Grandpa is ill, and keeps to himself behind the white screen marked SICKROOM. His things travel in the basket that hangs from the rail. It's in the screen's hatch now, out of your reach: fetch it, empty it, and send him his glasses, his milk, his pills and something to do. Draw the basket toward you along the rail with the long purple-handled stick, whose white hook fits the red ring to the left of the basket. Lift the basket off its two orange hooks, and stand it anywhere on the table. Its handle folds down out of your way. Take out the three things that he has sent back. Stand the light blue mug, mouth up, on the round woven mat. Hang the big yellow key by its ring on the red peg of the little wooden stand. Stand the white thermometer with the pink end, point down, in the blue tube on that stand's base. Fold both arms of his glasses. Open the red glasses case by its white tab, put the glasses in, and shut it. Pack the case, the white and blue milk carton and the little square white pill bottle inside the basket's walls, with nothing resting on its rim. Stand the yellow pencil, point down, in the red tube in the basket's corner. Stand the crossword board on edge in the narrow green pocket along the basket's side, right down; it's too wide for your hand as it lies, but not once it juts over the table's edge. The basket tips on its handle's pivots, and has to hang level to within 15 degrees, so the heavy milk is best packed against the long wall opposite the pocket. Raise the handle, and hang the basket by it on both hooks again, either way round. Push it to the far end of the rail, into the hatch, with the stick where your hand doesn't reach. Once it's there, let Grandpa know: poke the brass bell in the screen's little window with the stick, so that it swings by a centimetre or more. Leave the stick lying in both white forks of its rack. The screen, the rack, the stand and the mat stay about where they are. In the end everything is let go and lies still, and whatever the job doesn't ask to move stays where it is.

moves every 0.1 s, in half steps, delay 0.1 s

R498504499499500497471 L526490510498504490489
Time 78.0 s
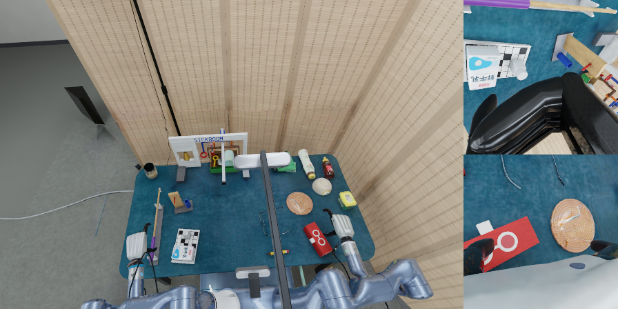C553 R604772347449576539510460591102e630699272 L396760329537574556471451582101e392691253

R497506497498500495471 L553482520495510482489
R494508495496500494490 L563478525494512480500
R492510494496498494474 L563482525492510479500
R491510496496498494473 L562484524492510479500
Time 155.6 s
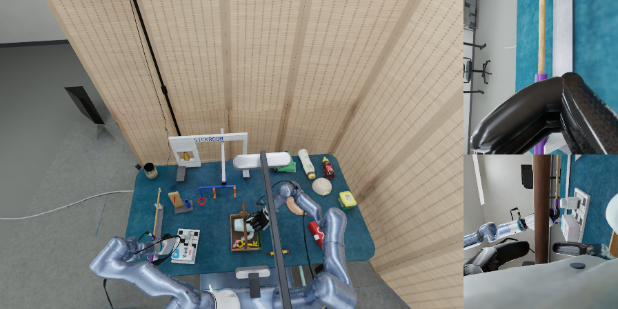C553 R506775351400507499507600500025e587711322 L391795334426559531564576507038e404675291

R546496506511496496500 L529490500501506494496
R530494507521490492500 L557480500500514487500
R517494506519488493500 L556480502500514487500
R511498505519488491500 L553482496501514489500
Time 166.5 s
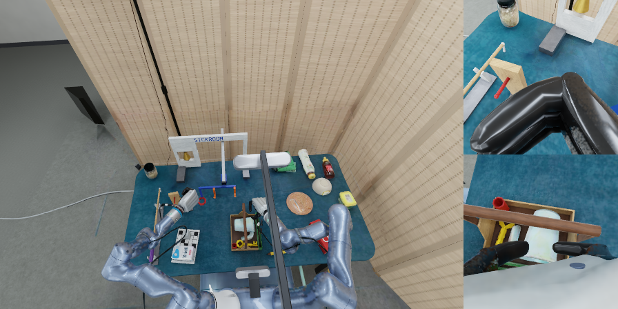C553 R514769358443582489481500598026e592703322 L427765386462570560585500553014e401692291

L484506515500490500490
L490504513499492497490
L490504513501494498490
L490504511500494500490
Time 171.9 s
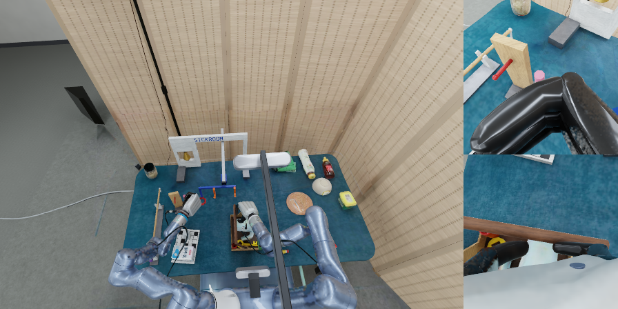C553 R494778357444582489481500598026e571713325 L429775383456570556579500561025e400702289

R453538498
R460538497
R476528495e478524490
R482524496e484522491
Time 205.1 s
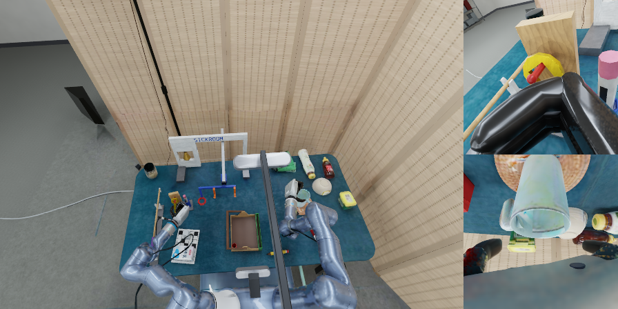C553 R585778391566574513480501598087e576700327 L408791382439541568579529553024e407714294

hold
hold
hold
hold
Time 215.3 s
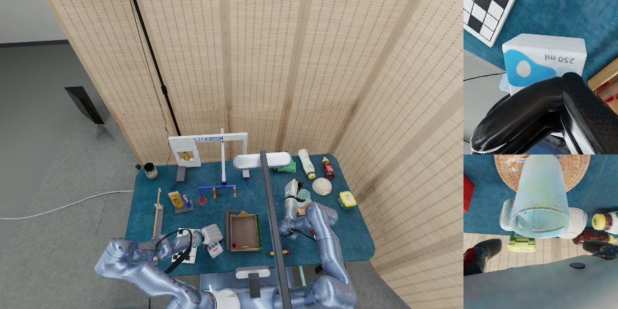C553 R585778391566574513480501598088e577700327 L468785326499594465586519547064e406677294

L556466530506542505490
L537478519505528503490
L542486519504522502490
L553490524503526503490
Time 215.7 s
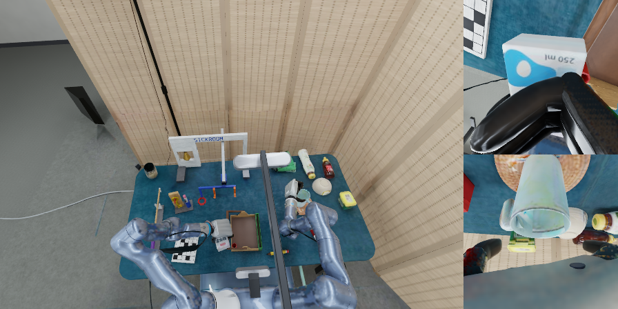C553 R585778391566574513480501598088e577700327 L476780331490594468593520530064e418670304

L563484527504528502490
L559496525503524503490
L561506530503522503490
L565506530501522503490
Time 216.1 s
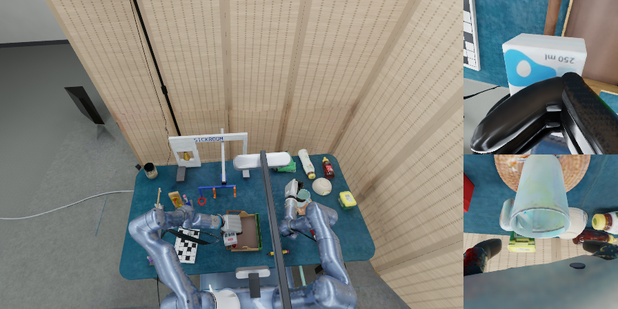C553 R585778391566574513480501598088e577700327 L488779337483594472597522514064e430669312

L544504518502516501490
L528520526502512501490
L523538541498508504490
L526542543500510504490
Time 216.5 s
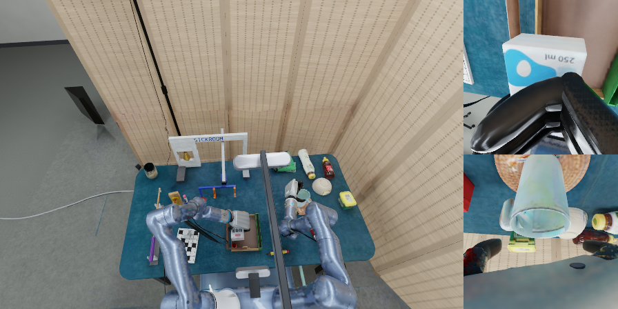C553 R585778391566574513480501598088e577700327 L497784345479594474597523505064e442675318

L519526522501508503490
L503524517
L496526522
L493528521497500501490
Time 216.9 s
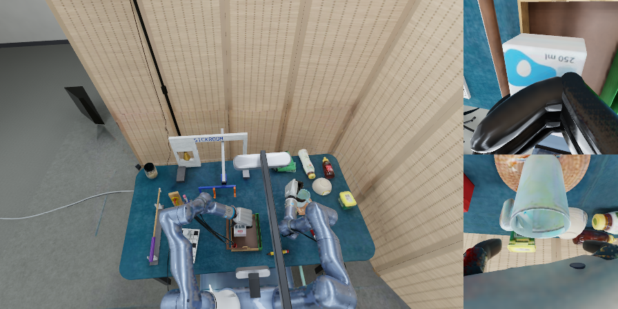C553 R585778391566574513480501598088e577700327 L499790351477594476597524501064e448682321

L494522513
L497518512
L498514508
L497512507499498502490
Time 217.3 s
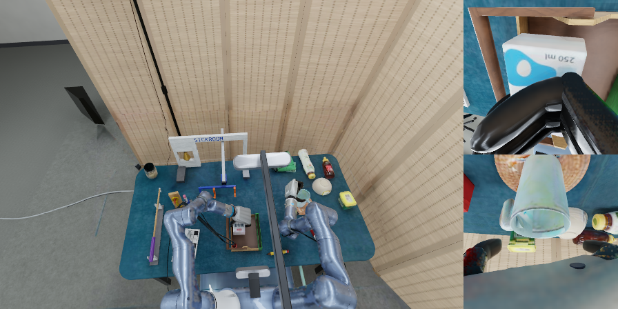C553 R585778391566574513480501598088e577700327 L498794353476594475597525501064e450688322

L497510507
L498510510
L498510510
L497508505
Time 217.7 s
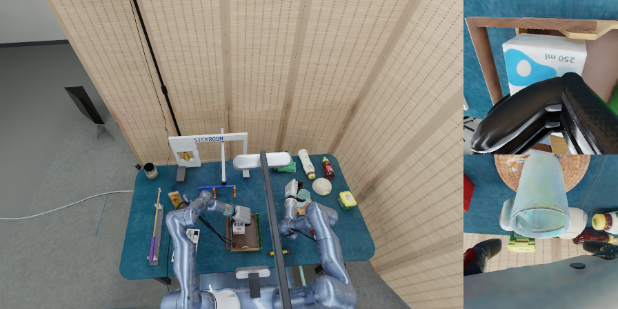C553 R585778391566574513480501598088e577700327 L497796355476594474597525501064e451691323

hold
hold
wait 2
L498514499499500502490
L498528499498502504490
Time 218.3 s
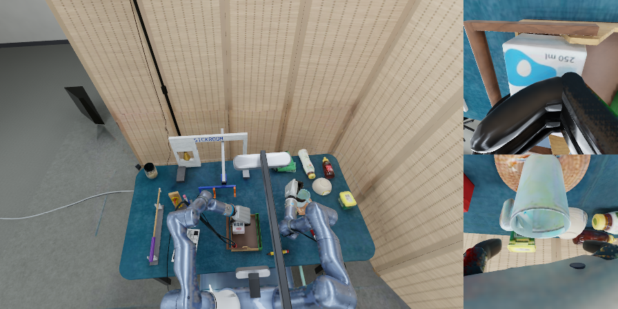C553 R585778391566574513480501598088e577700327 L497797355476593474597526501064e451692323

L498522495
L500518496
L500518500
L500520500
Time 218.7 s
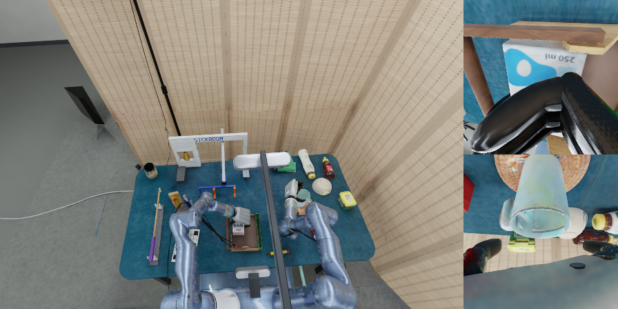C553 R585778391566574513480501598088e577700327 L497801355474593473596527501064e452696323

L502516501
L500510500
L501508498
L500512500
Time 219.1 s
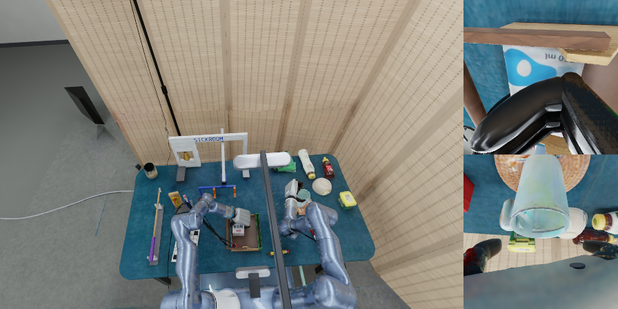C553 R585778391566574513480501598088e577700327 L497804355474593474596527500064e453700322

L500514500
L500510500
L500502500500500500518
L501500498500500500518
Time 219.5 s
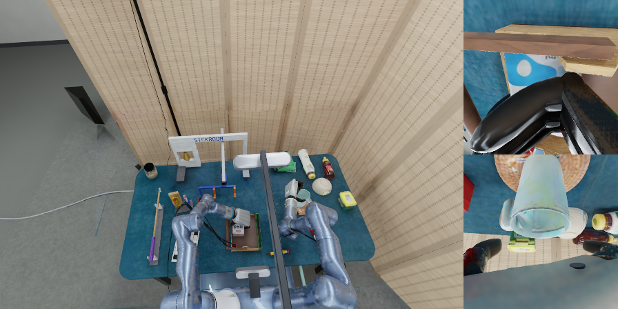C553 R585778391566574513480501598088e577700327 L497806355474593474596527500064e453702322

L501502498499500502507
hold
hold
hold
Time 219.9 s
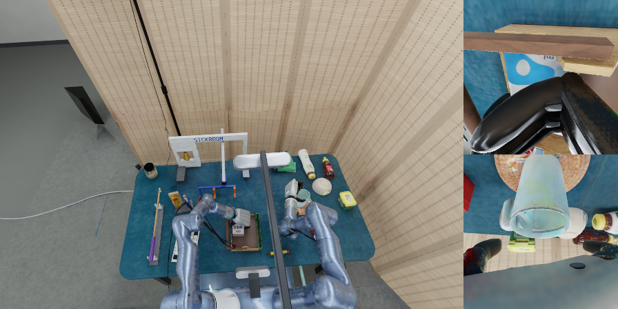C553 R585778391566574513480501598088e577699327 L497806355474593474596527500069e453701322

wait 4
R509490480494484499500 L500472500
R516480461487470499500 L500446500
R527480455484470497496 L488430508503494497490
R523484460486472498500 L473432501503488495490
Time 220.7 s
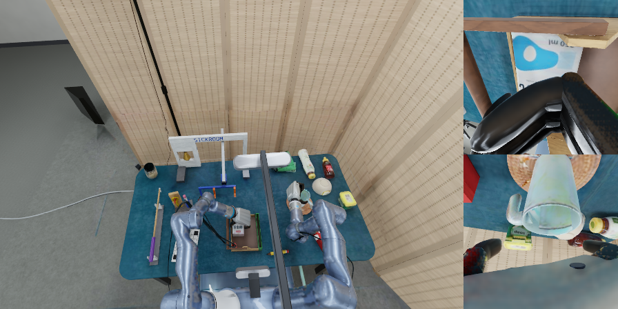C553 R586776387564575518466506594088e583693326 L497800354473592473596528500069e452694323

R519490469488478497500 L473444501503488495500
R518494471488480497500 L460456501503484495488
R514498469489478499500 L444464496502480492489
R518498466487478499500 L435464498502478492500
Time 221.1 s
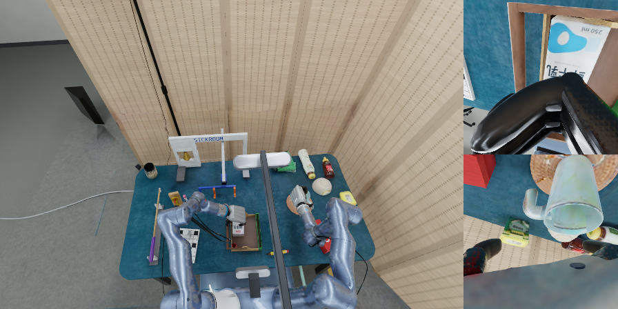C553 R589774380561576524449515584088e592684322 L488789352481594471597523511054e443682320

R515500478492488498500 L462478500500486496500
R514500480495488497500 L460488501503486495500
R510502474490482498500 L443492496502482492500
R517502468487478499500 L424492498501476494500
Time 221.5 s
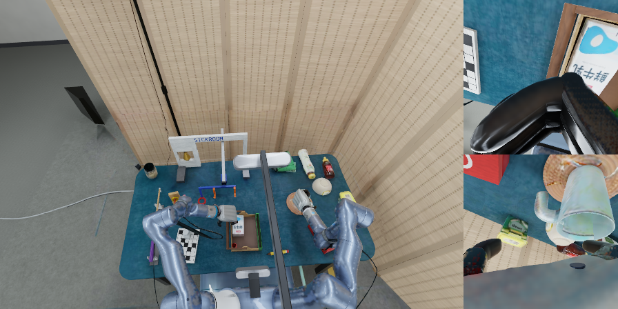C553 R591774376559577526440519578088e597679319 L479786352487595470596520520054e434679317

R514500480494486499500 L456492500500486496500
R518504480493488497500 L456496500501486494500
R514506475490480498500 L442498497502482490500
R522504471490478498500 L422502497502476492500
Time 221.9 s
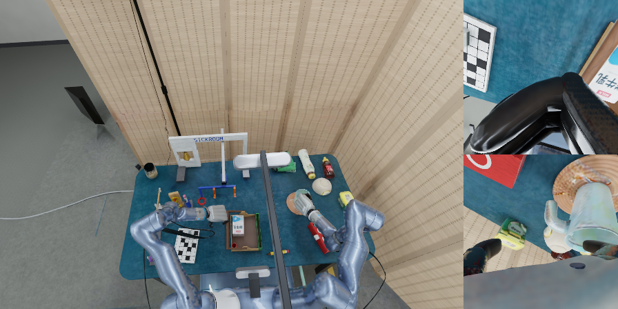C553 R592775370554579528429525566088e602675314 L466785351496595470593515534054e424679313

R519502482495488497500 L454498499500486496500
R519504482494486495500 L453500498500486496500
R515508476490480498500 L441500495502480492500e453514467
R525510470491478496500 L421506494502476492500e448518460
